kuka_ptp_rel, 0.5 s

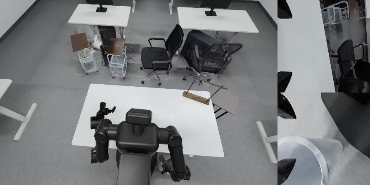R joints 47 -16 12 -75 19 31 7, -192 -331 -151, -15 -11 -98, 59 -81 0, 85. L joints 28 7 22 -131 -3 40 -37, 381 324 204, 80 -23 -56, -28 -96 -1, 105. Camera -184 -8 1488, 50 3 -86, 7 -100 1

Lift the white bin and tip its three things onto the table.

R: PTP_REL {A1 -9.04, A2 0.06, A3 4.96, A4 15.76, A5 -5.12, A6 -6.58, A7 -4.09}
R: GRIP(48.2)
